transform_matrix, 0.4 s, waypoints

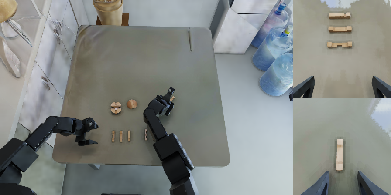R 616 -161 38, 51 -40 -76, -60 -80 2, 41. L 417 201 68, 3 -64 -77, -100 -5 0, 81. Camera 78 -49 1154, 45 0 -89, 3 -100 1
right matrix: 0.619 -0.595 0.512 0.616 -0.445 -0.803 -0.396 -0.161 0.647 0.017 -0.762 0.038; gripper: 0.041
left matrix: 0.040 -0.999 0.034 0.417 -0.766 -0.053 -0.641 0.201 0.642 -0.001 -0.767 0.068; gripper: 0.081

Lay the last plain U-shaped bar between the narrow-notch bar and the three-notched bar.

right matrix: 0.604 -0.616 0.507 0.627 -0.465 -0.788 -0.404 -0.158 0.648 0.008 -0.762 0.045
left matrix: 0.040 -0.999 0.034 0.417 -0.766 -0.052 -0.641 0.201 0.642 -0.001 -0.767 0.068; gripper: 0.082
